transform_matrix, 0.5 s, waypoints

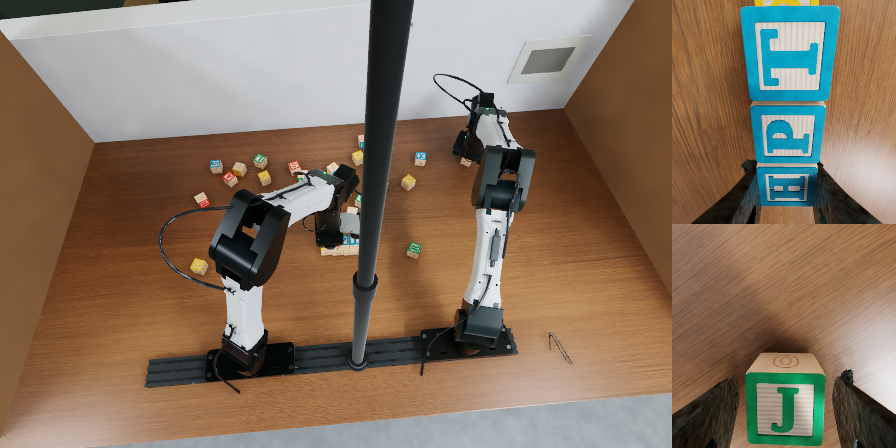R 554 -405 26, 30 -17 -94, -54 -84 -2, 47. L 282 45 58, 0 0 -100, -100 1 0, 29. Camera -172 47 920, 51 -2 -86, -8 -100 -2
right matrix: 0.789 -0.537 0.300 0.554 -0.510 -0.844 -0.169 -0.405 0.343 -0.019 -0.939 0.026; gripper: 0.047
left matrix: -0.013 -1.000 0.001 0.282 -1.000 0.013 0.001 0.045 -0.001 -0.001 -1.000 0.058; gripper: 0.029

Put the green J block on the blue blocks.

right matrix: 0.779 -0.534 0.329 0.557 -0.506 -0.845 -0.176 -0.405 0.372 -0.030 -0.928 0.048; gripper: 0.012
left matrix: -0.011 -1.000 0.002 0.281 -1.000 0.011 0.001 0.045 -0.001 -0.002 -1.000 0.058; gripper: 0.043
